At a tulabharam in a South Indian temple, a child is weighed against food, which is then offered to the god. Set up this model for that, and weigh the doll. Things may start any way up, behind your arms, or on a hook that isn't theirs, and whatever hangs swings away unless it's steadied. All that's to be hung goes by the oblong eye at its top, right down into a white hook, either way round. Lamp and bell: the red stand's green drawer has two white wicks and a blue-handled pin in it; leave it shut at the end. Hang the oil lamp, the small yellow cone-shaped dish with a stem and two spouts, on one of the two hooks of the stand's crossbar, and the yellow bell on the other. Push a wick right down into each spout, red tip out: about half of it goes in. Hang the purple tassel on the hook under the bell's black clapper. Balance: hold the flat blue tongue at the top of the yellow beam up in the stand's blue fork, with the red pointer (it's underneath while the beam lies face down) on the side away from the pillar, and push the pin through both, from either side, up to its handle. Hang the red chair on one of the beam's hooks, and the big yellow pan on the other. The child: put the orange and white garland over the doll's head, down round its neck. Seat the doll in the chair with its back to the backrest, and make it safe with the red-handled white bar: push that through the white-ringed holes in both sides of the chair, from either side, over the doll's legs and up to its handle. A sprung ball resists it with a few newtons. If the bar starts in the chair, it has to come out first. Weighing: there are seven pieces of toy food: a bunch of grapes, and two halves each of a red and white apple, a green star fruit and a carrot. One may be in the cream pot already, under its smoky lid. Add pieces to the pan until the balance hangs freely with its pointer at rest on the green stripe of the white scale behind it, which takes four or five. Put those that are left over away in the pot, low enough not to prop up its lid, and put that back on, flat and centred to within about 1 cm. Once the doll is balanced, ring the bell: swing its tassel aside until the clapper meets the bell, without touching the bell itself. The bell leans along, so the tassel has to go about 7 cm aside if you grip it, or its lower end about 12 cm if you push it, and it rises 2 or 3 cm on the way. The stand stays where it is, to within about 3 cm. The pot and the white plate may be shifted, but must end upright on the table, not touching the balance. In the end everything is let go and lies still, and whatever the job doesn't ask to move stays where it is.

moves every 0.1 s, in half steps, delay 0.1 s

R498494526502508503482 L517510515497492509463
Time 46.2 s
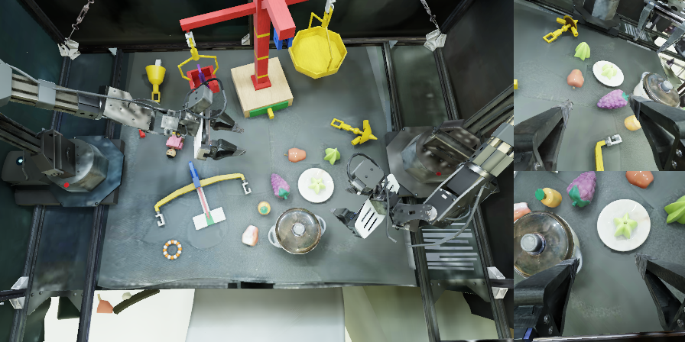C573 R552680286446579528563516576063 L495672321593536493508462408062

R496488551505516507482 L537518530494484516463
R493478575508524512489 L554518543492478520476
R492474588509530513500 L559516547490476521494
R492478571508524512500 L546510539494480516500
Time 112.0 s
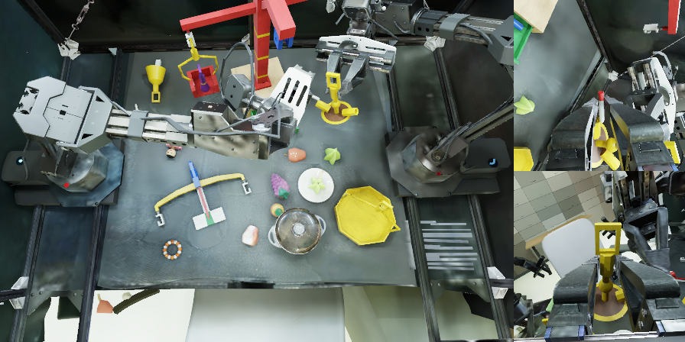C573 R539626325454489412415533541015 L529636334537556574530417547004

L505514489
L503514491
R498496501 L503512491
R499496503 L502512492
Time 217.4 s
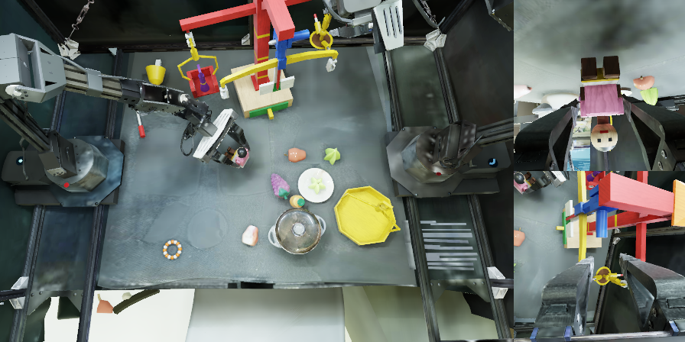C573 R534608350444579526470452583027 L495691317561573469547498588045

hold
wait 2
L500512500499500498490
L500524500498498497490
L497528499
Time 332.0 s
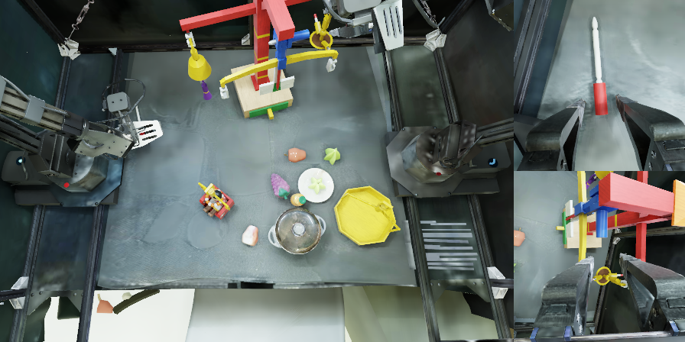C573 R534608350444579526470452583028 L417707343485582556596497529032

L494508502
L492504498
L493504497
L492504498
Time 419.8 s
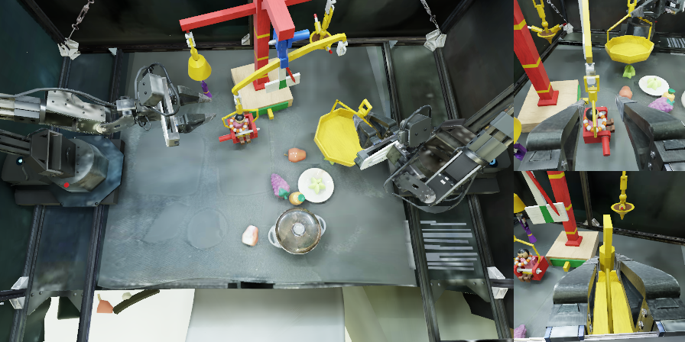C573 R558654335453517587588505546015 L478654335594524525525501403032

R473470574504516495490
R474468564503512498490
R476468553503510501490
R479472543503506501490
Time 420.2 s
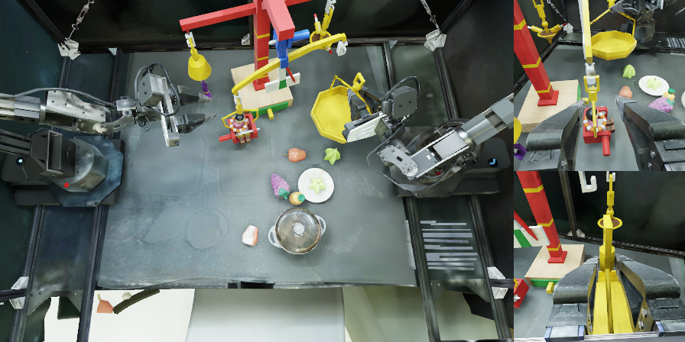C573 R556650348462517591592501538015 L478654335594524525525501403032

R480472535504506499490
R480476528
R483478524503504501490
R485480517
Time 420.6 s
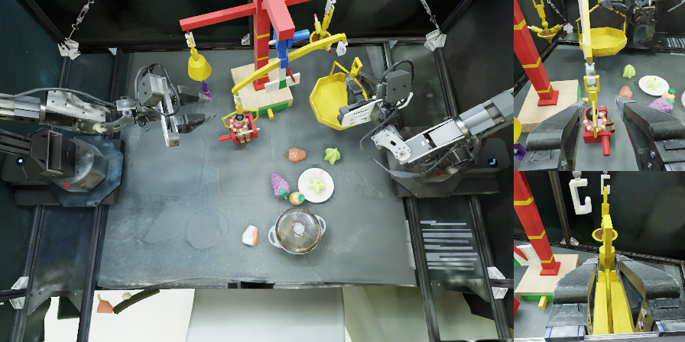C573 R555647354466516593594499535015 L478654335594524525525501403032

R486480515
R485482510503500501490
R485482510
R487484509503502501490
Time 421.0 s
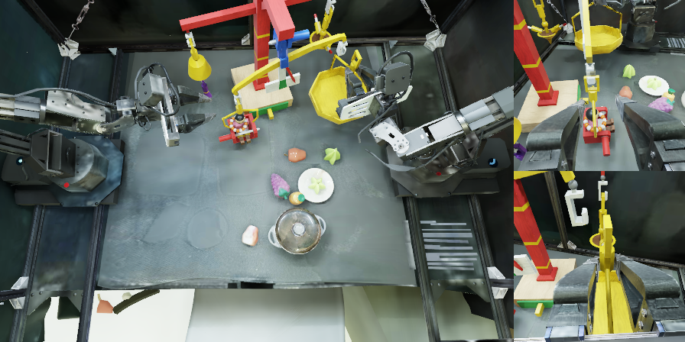C573 R555646356467516593594498534015 L478654335594524525525501403032

R485482510
R487484509
R486486505
R486488500
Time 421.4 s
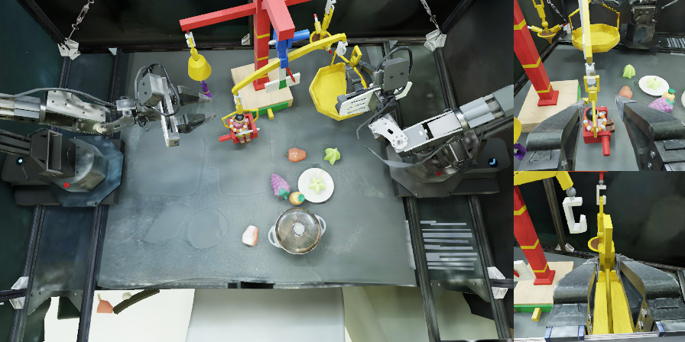C573 R555645358468515594595498533015 L478654335594524525525501403032

R484488499
R484488499
R486488497
R490494500
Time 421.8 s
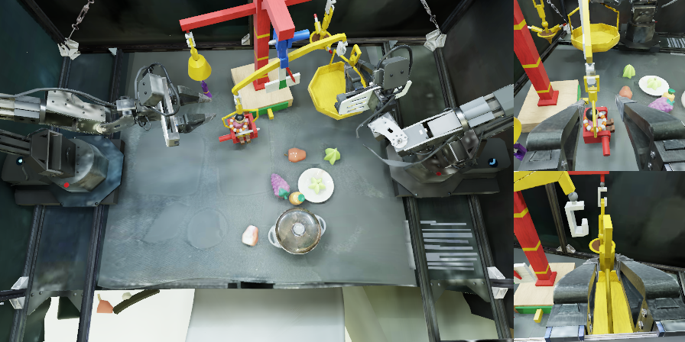C573 R554644358468515593594499533015 L478654335594524525525501403032

R494498499
R497498499
hold
hold
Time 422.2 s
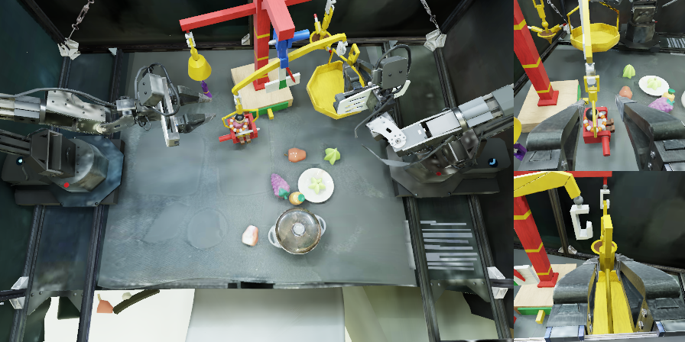C573 R553644358467514593594499533015 L478654335594524525525501403032

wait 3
R496502505499502503490
R488500508499502506490
R490502507
R493502507497500507490
R491502508497500507490
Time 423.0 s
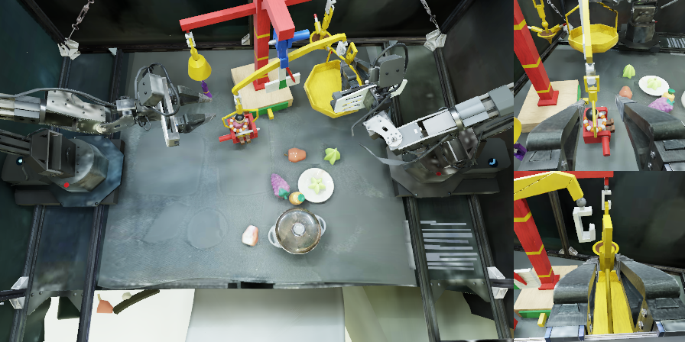C573 R552644359468514594595501533015 L478654335594524525525501403032

R488500508497500507490
R492500506
R492500506498500504490
R493500507497502507490
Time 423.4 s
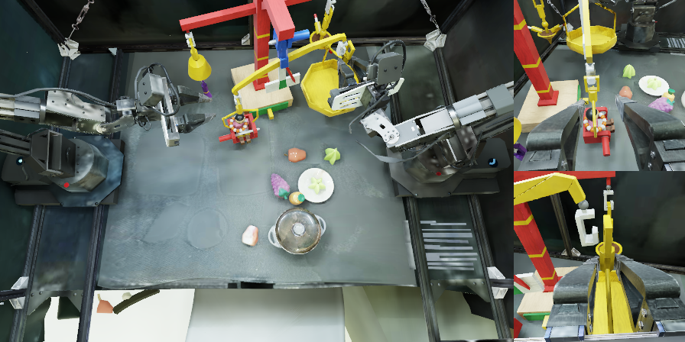C573 R550644360467515593595503532015 L478654335594524525525501403032

R493502507497502507490
R495502503
hold
hold
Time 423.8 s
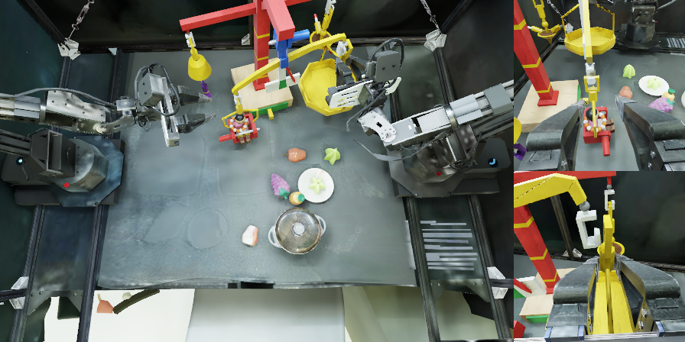C573 R549644361468515594595505532015 L478654335594524525525501403032

hold
R492498498499498503490
R486500497501494504490
R482500495
R481502494
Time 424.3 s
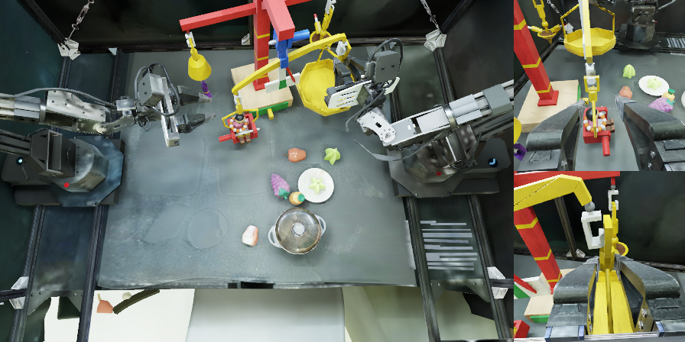C573 R547644361465514593594507534015 L478654335594524525525501403032

R483500492
R483500492
R489500495
R495500496
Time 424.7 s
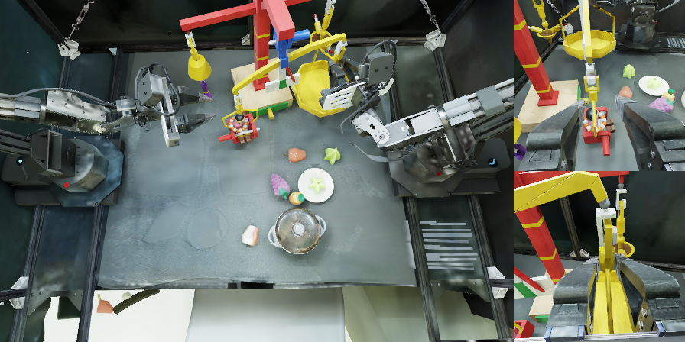C573 R545644360466514593594507534015 L478654335594524525525501403032

hold
hold
R498502497
R498506497
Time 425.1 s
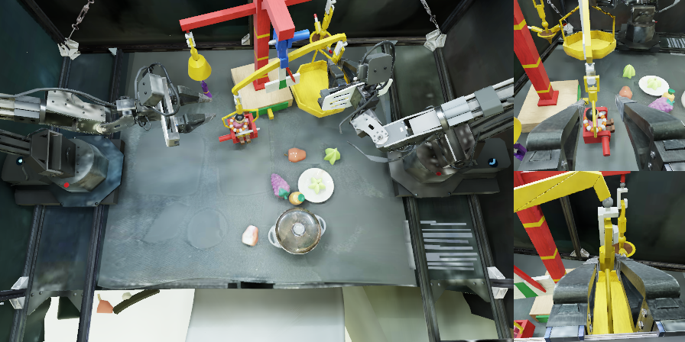C573 R545645360466514593594507534015 L478654335594524525525501403032

R498508497
R498510497
R501512497
R501512497
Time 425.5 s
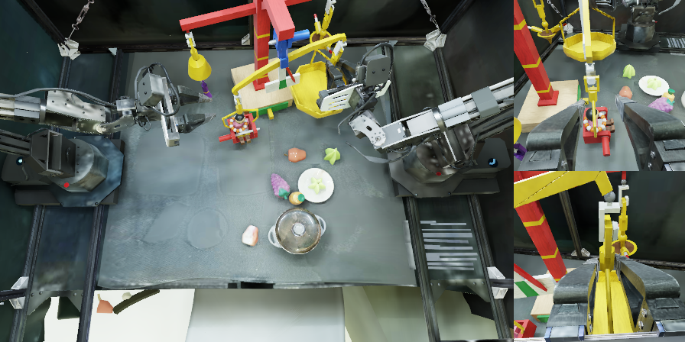C573 R544646360466514593594508534015 L478654335594524525525501403032

R503510498501498494490
R509508499502498489490
R513508501503500486490
R514508503503500486490
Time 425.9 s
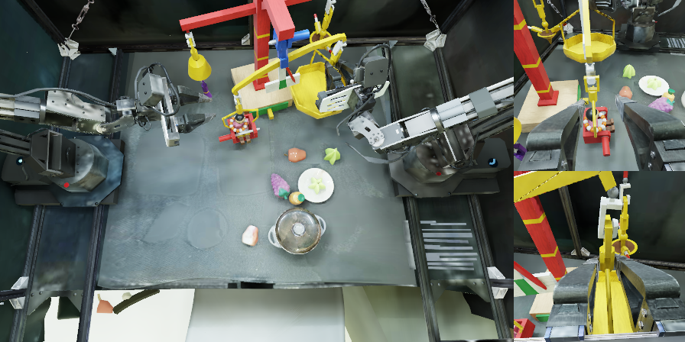C573 R544646360466514593594505534015 L478654335594524525525501403032

R514506503503500491490
R513506501
R510504500
R507504500
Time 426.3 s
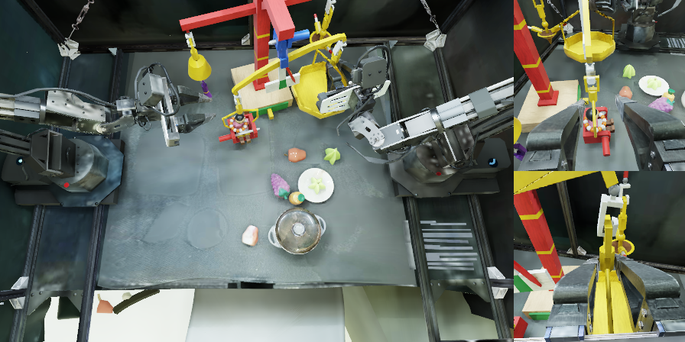C573 R544647360466514593594502534015 L478654335594524525525501403032

R508506502
R507504500
R504500499
hold
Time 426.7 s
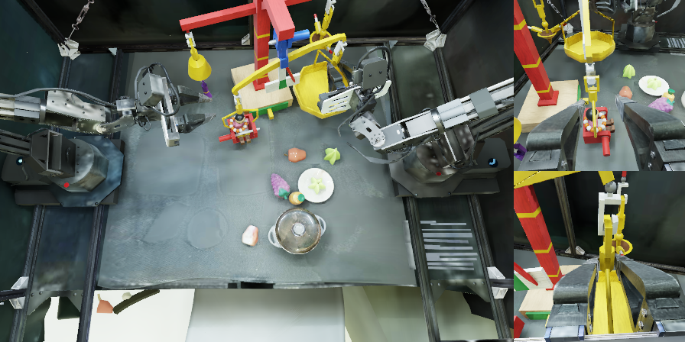C573 R545647360466514593594500534015 L478654335594524525525501403032

hold
hold
R500500500498500501518
R500500500500500500518
R499500498500500500515
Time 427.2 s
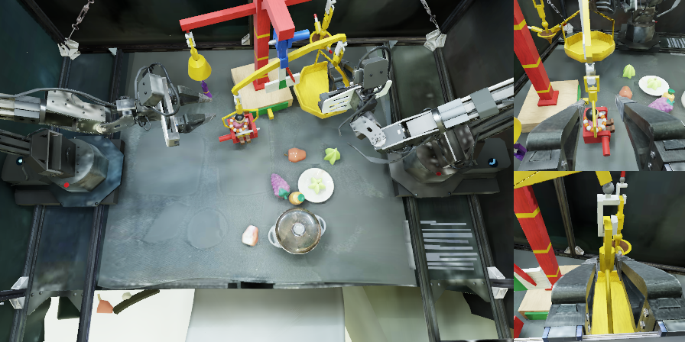C573 R546647360466514593594501534030 L478654335594524525525501403032

hold
hold
hold
hold
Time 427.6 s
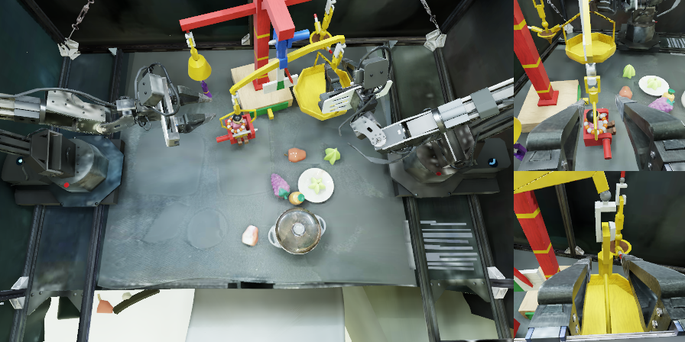C573 R546647360466514593594500534032 L478654335594524525525501403032

hold
hold
hold
hold
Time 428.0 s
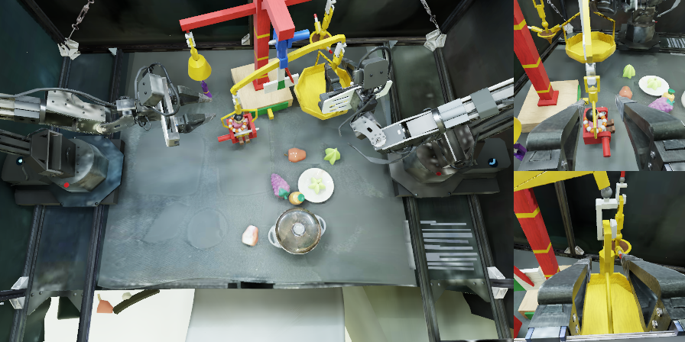C573 R546647360467514593594500534032 L478654335594524525525501403032

hold
hold
hold
hold
hold
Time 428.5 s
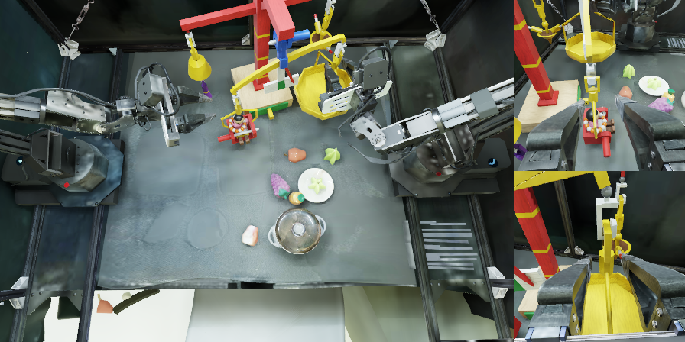C573 R546647360467514593594500534032 L478654335594524525525501403032

hold
hold
hold
hold
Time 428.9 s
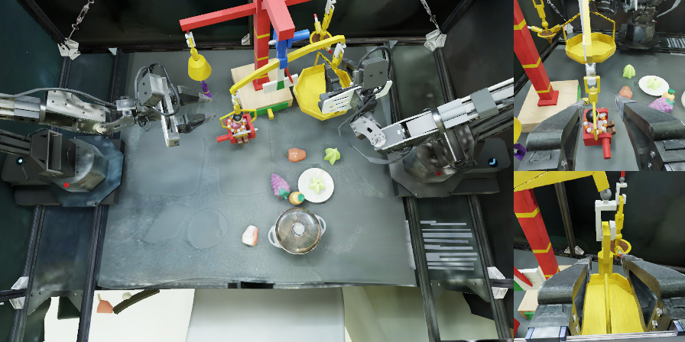C573 R546647360467514593594500534032 L478654335594524525525501403032

hold
hold
hold
hold
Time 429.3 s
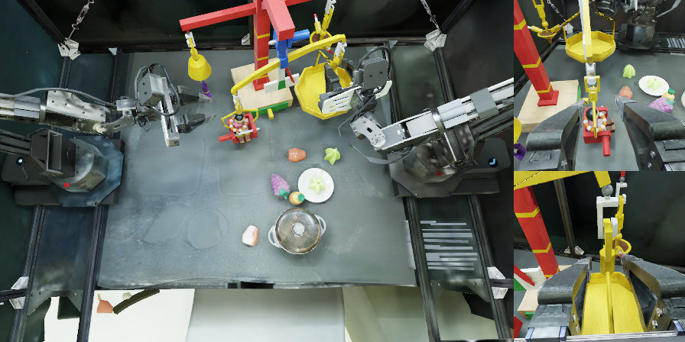C573 R546647360467514593594500534032 L478654335594524525525501403032

hold
hold
hold
hold
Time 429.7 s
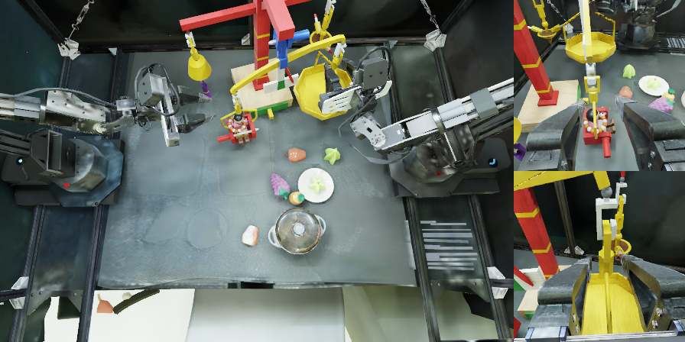C573 R546647360467514593594500534032 L478654335594524525525501403032

hold
hold
hold
hold
hold
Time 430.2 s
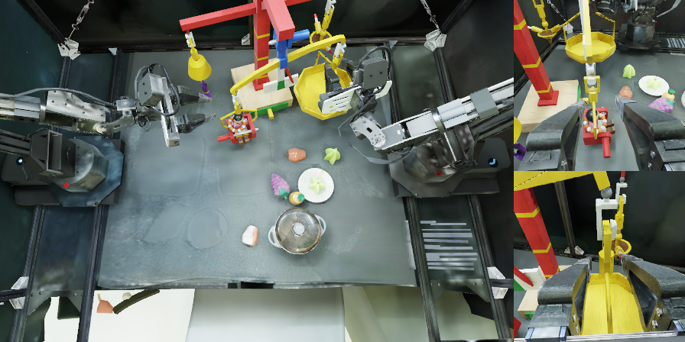C573 R546647360467514593594500534032 L478654335594524525525501403032

hold
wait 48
R504500485
R509498470
R516494453495496496500
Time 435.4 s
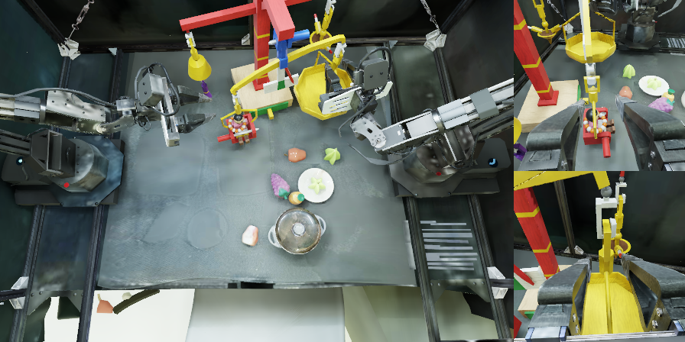C573 R546647358467514593594500534032 L478654335594524525525501403032

R523492445489496491500
R525490459478490486500
R522492475473486482500
R516490484469478483500
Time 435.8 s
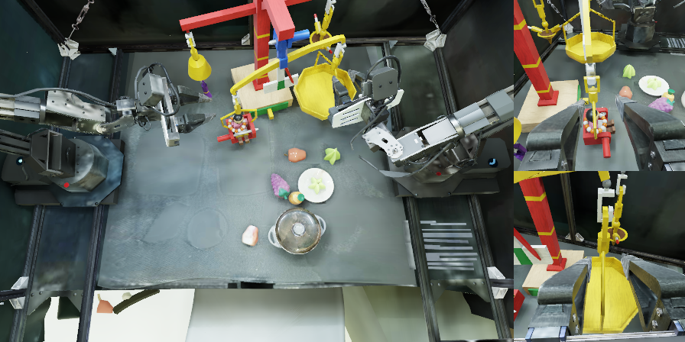C573 R550646351463526589592494539032 L478654335594524525525501403032

R509486482468474485500
R504478481472468490500
R504476481474466491500
R503488479479466487530
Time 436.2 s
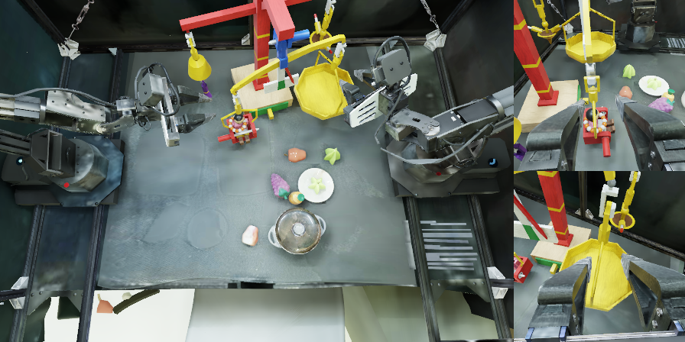C573 R552643347451544575581491557032 L478654335594524525525501403032

R504500478483466485530
R504516478485468481518
R504526478487468477500
R506540474488468475500
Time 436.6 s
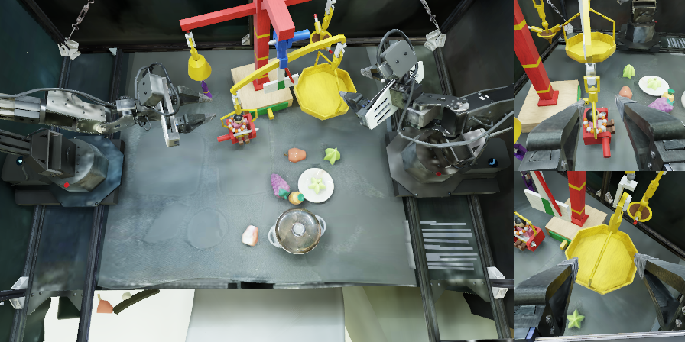C573 R554645343444557560566487574061 L478654335594524525525501403032

R508550473489468473500
R510558472489470473500
R510560472489470473500
R509566467488468475500
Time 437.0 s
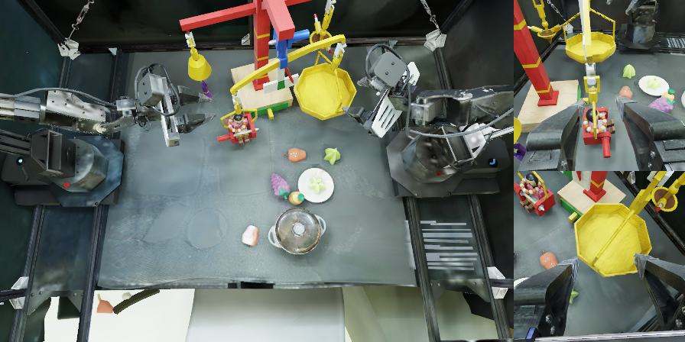C573 R556653338443569546547481586061 L478654335594524525525501403032

R510570469488468475500
R510570464486466476500
R511572466484468477500
R511576463481468479500
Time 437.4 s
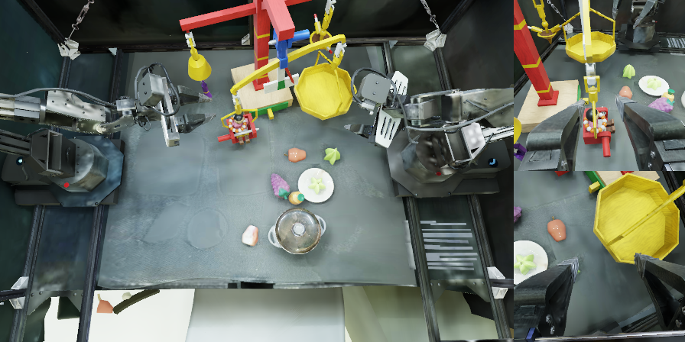C573 R558663332447579529523480595061 L478654335594524525525501403032

R510580462479468480500
R508578463478470486500
R511578463478472489500
R509574470477476494500
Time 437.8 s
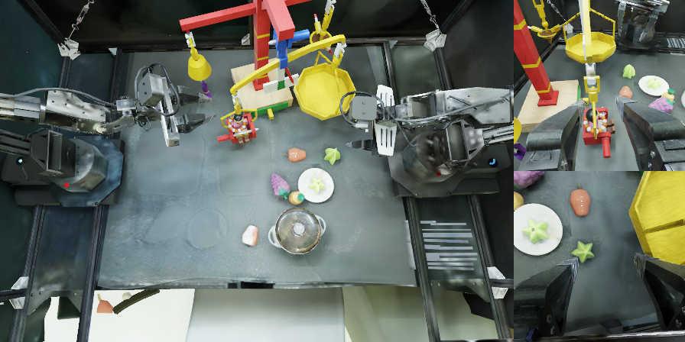C573 R560676326451587510498488599061 L478654335594524525525501403032

R508570476478482496500
R504548485483494500500
R506542491486498500500
R505542494489498502500
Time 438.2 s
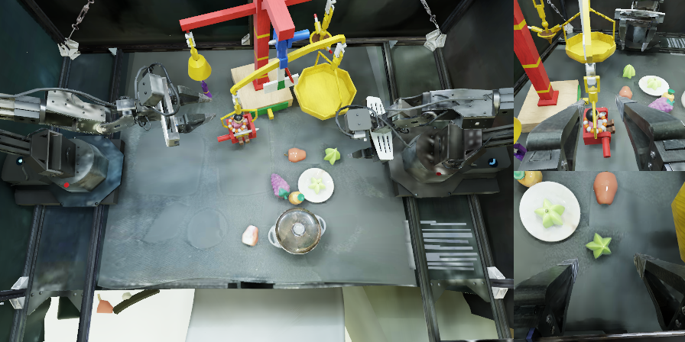C573 R561684323452588497486496599061 L478654335594524525525501403032

R506542498489500502500
R504530499491502501500
R507526503493506500500
R508524504493506500500
